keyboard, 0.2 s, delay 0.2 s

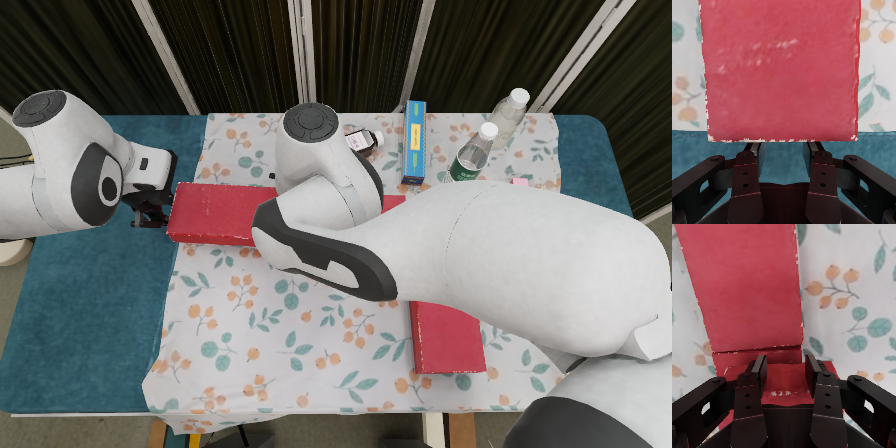R -68 738 311, -13 99 1, -11 0 -99, 35. L -330 741 332, 12 99 2, -7 2 -100, 35. Camera 852, 1 93 38, 100 -1 0

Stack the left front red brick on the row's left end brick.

R> w6 x1 L> d1 w6
